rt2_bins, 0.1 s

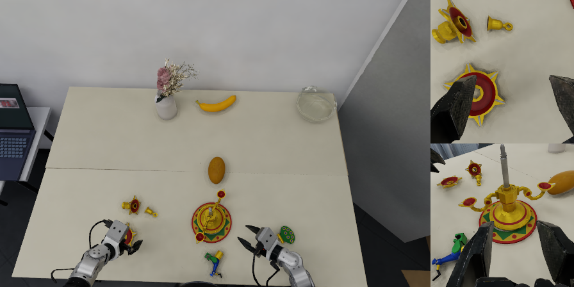R 259 -113 122, 53 79 -31, 81 -58 -9, 39. L 245 257 92, 53 -31 -79, -45 -89 5, 71. Camera 72 -42 1107, 46 3 -89, 3 -100 -2

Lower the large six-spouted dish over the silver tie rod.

0 128 123 132 123 128 127 129 127 133 125 130 133 133 20
